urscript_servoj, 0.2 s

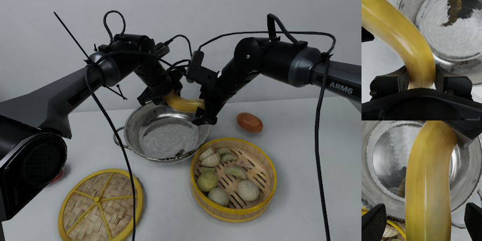R joints 30 115 -101 15 49 -53, 434 -4 174, 33 43 -84, 93 -30 21, 76. L joints -23 118 -110 -2 55 -50, 493 77 173, 44 -20 -88, -36 85 -38, 36. Camera 22 25 542, 71 4 -70, -1 -100 -7
servoj([0.5158, 2.0152, -1.7646, 0.2536, 0.8586, -0.9262]) # right
rq_move(60) # right
servoj([-0.4034, 2.0536, -1.9191, -0.0409, 0.9563, -0.8640]) # left
rq_move(164) # left

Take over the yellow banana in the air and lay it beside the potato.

servoj([0.5170, 2.0141, -1.7573, 0.2462, 0.8380, -0.9167]) # right
rq_move(61) # right
rq_move(255) # left
